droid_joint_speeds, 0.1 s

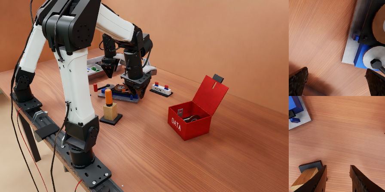R joints 17 92 64 -50 0 10, 308 -153 114, 20 6 -98, 12 -99 -4, 34. L joints -16 121 97 -63 0 37, 399 142 87, 4 -1 -100, -79 -61 -2, 79. Camera -183 -695 521, 60 62 -50, 72 -70 0

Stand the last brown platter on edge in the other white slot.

[0.00, 0.00, 0.00, 0.00, 0.00, 0.00, 0.63, -0.32, 0.16, 0.07, -0.01, -0.03, 0.22, 0.12]
